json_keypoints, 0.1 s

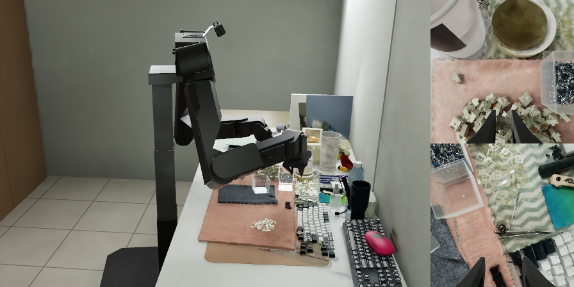R 482 -190 117, 22 36 -91, 85 -53 0, 32. L 464 49 74, 52 -9 -85, -21 -98 -2, 13. Base. Camera 65 -1755 810, 7 94 -34, 100 -8 0
{"right": {"points": [455.8, -234.1, 225.8, 459.9, -176.7, 117.3, 504.4, -204.3, 117.1]}, "left": {"points": [401.6, 60.3, 175.8, 460.1, 32.8, 73.3, 467.1, 65.1, 74.0]}, "base": [0.0, 0.0, 0.000]}

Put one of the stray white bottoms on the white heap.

{"right": {"points": [456.0, -234.1, 226.1, 460.0, -176.6, 117.6, 504.9, -204.4, 117.3]}, "left": {"points": [383.0, 46.4, 171.9, 446.4, 26.3, 71.5, 448.9, 46.1, 71.0]}, "base": [-0.3, -0.2, 0.000]}
